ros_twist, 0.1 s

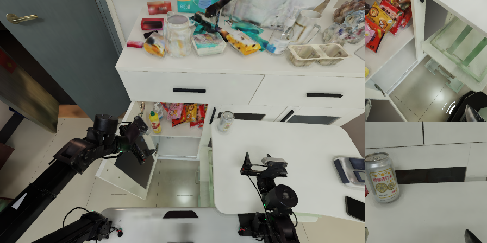R 245 -318 403, 99 -7 -14, -8 -99 -7, 88. L 281 125 469, 41 -59 -70, -82 -58 1, 87. Camera 25 -7 993, 55 0 -83, -1 -100 0

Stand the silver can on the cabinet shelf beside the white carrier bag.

right_twist: {linear: {x: 0.000, y: 0.000, z: 0.000}, angular: {x: 0.00, y: 0.00, z: 0.00}}
right_gripper: {position: 0.088}
left_twist: {linear: {x: 0.044, y: -0.098, z: 0.002}, angular: {x: -0.06, y: -0.05, z: 0.08}}
left_gripper: {position: 0.088}
